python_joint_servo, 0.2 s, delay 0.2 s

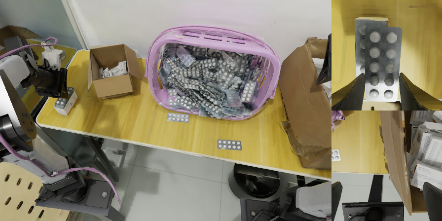R joints -12 85 110 -87 -4 -9, 276 -359 313, 47 -2 -88, -3 -100 1, 87. L joints 31 89 60 -36 18 30, 303 451 92, 50 -6 -86, -6 -100 3, 37. Camera -121 17 716, 54 7 -84, 12 -99 0
right.servo_j([-0.201, 1.489, 1.920, -1.513, -0.076, -0.154])
right.gripper.move(0.087)
left.servo_j([0.541, 1.553, 1.046, -0.627, 0.310, 0.525])
left.gripper.move(0.037)

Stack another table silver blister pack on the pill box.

left.servo_j([0.567, 1.573, 1.046, -0.584, 0.317, 0.542])
left.gripper.move(0.029)
